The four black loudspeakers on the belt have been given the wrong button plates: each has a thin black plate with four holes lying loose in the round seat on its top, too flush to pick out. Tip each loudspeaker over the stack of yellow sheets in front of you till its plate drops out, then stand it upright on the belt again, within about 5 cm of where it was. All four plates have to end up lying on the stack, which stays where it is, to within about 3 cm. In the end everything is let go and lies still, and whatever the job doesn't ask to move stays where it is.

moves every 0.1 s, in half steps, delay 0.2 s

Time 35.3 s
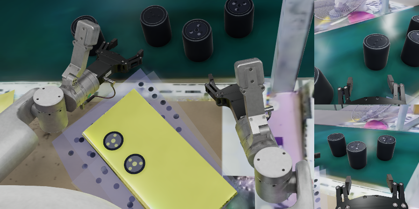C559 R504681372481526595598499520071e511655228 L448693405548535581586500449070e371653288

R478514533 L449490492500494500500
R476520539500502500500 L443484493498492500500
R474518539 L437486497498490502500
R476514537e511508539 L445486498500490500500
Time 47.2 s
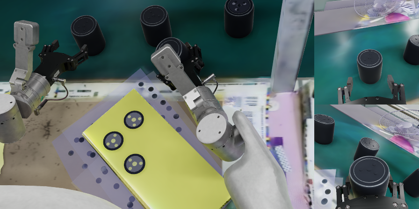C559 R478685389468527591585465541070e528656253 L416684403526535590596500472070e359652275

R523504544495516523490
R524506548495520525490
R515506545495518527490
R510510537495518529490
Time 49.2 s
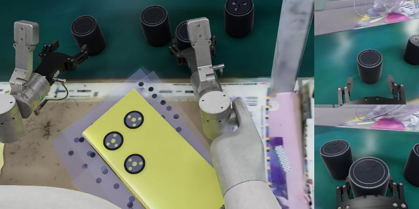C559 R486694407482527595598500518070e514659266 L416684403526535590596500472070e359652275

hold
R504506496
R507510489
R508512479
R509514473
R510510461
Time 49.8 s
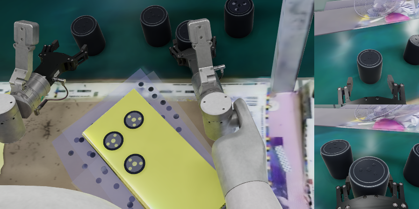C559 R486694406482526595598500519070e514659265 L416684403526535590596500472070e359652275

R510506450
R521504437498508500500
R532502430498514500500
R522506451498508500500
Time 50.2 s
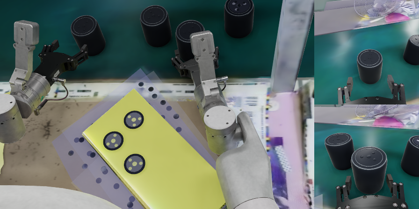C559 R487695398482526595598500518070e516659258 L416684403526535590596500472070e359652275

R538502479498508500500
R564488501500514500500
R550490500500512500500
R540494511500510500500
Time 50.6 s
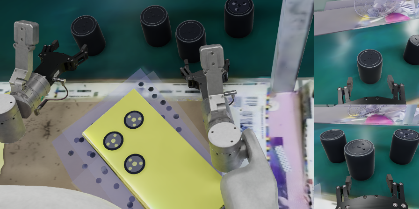C559 R494694391489526596599500511070e517659250 L416684403526535590596500472070e359652275

R545492527498514500500
R546490535500518500500
R536488536500516500500
R528492531500516500500
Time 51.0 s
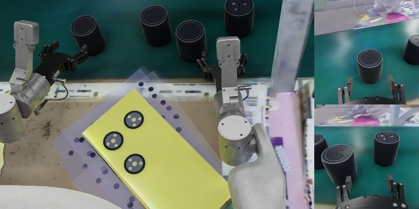C559 R504693394498527596600500502070e517659252 L416684403526535590596500472070e359652275

R526490529502516500500
R512496517500510502500
R510496515500510502500
R512500517500512500500
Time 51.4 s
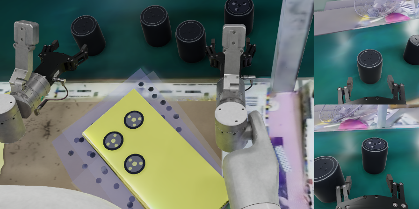C559 R509691400508526596600500492070e514660257 L416684403526535590596500472070e359652275

R510498515500510500500e502498520
R510496513500508500500e506498517
R510498513500510498500
R507500511500510500500
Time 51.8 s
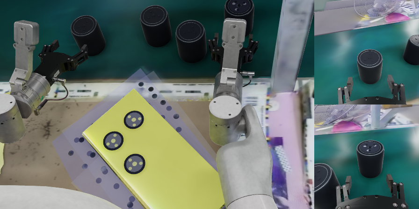C559 R511691403515527595599501484070e512660260 L416684403526535590596500472070e359652275

R499500512
R504500514
R503498508e513496511
R502498504e515498506
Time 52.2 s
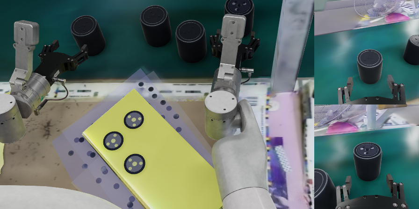C559 R512691405519527594598500480070e511660263 L416684403526535590596500472070e359652275

hold
hold
hold
hold
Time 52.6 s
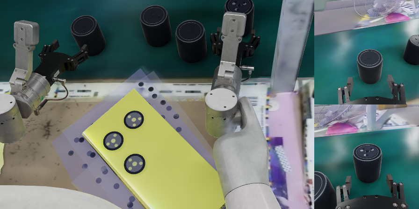C559 R513691406519527594598500480070e513659265 L416684403526535590596500472070e359652275

R505500522
R507500543
R507494558
R507492560
R508498549
R507506540
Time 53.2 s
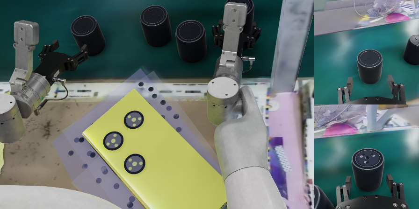C559 R514692414520527594598500480070e512658272 L416684403526535590596500472070e359652275

R505512530e506486536
R503510524e508486531
R504504516
R503502512
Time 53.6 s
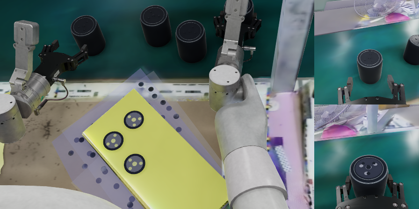C559 R515693421520527594598501479070e512655280 L416684403526535590596500472070e359652275

R501502506500500500460
R500500502500500500460
R498500500500500500460
R498500500500500500460
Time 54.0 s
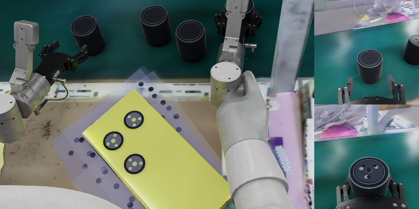C559 R516694423520526594598500480070e513654283 L416684403526535590596500472070e359652275

R498500500500500500460
R500488498
R500476498
R499460494
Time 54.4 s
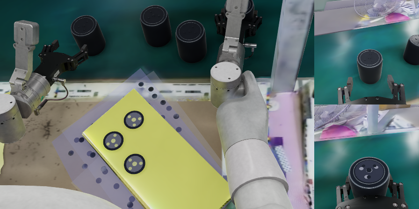C559 R516694423520527594598500480070e513654283 L416684403526535590596500472070e359652275

R501452492
R501456492
R503466492e519500490
R502482496e517498494
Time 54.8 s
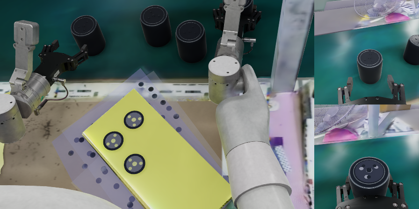C559 R515687422519527594598500480070e514655280 L416684403526535590596500472070e359652275

R502492498
R500494500
R500494500
R500496500
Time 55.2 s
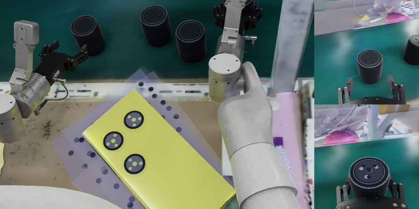C559 R516684421520527594598500480070e516655279 L416684403526535590596500472070e359652275

R500496500
hold
hold
hold
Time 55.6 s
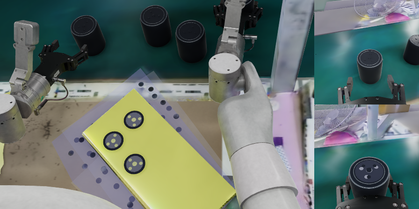C559 R516684421520527594598500480070e517655279 L416684403526535590596500472070e359652275

hold
R496496482
R492494463
R485498443
R482498432
R486500451
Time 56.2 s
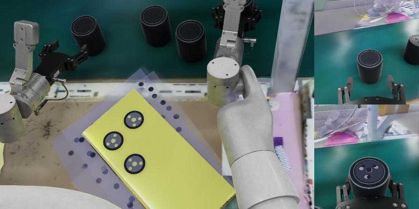C559 R514682416520526594598500479070e517656275 L416684403526535590596500472070e359652275

R482502452497494494490
R475496442497490488490
R472500435497490488490
R470502435498488486490
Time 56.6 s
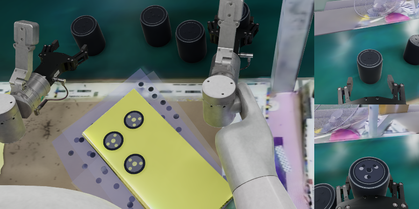C559 R511681405518526595598498482070e520658265 L416684403526535590596500472070e359652275

R466502435498484482490
R464504436496482480490
R463504438496482480490
R459504438498482480490e521490453
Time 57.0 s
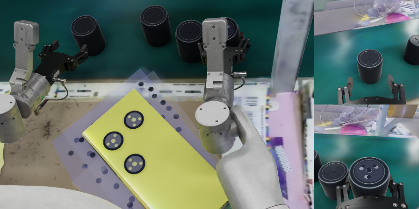C559 R504680393512526596599487492070e525657254 L416684403526535590596500472070e359652275

R457504441498484482490e515490458
R453510443498482480490
R453508445499480478490
R465508458498486482490
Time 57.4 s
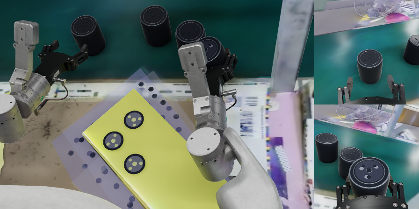C559 R495680381503526596596473504070e530655245 L416684403526535590596500472070e359652275

R465508460500484480490
R457506459501478476490
R457510459501474472490
R462508464503474471490
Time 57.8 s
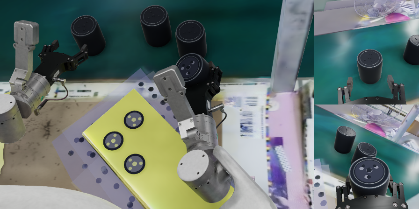C559 R487681372495526596589458516070e535651242 L416684403526535590596500472070e359652275

R468508469505476471490
R471506475505476473490
R476504481505476473490
R480502484507476473490
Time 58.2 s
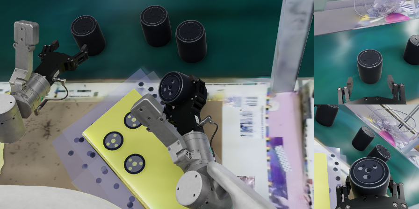C559 R479683364483527595575441530070e542647242 L416684403526535590596500472070e359652275

R489498491506486483490
R491498493506486485490
R487498493508482481490
R491500495506484483490
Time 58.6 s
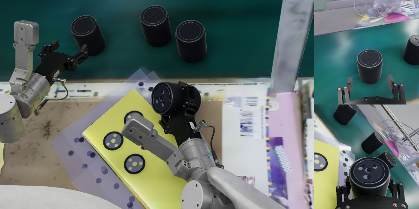C559 R475684361473527593560429538070e548644245 L416684403526535590596500472070e359652275

R492500497506484483490
R491500495508482479490e515488508
R496500496508486483490e511490505
R496500496508484483490
